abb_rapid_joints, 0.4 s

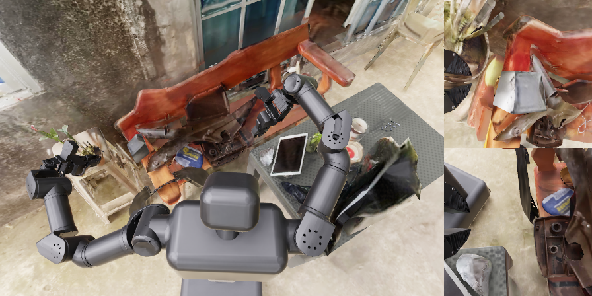R joints -110 -27 103 -57 -138 89 -15, 489 -131 220, -8 29 -95, 45 -84 -30, 19. L joints 25 60 43 -82 17 18 -73, 376 616 123, 58 -38 -72, -61 -79 -7, 9. Camera -151 22 1223, 49 0 -87, 3 -100 1
T_ROB_R: MoveAbsJ [-109.8,-27.4,103.0,-57.3,-137.6,88.7,-14.6], vmax, fine, tool0;
T_ROB_R: g_MoveTo 18.9;
T_ROB_L: MoveAbsJ [25.0,59.5,43.1,-81.5,16.8,17.5,-72.9], vmax, fine, tool0;
T_ROB_L: g_MoveTo 8.5;

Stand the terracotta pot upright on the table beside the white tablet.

T_ROB_R: g_MoveTo 17.7;
T_ROB_L: MoveAbsJ [23.2,64.5,41.9,-91.1,20.7,24.0,-74.3], vmax, fine, tool0;
T_ROB_L: g_MoveTo 0.0;
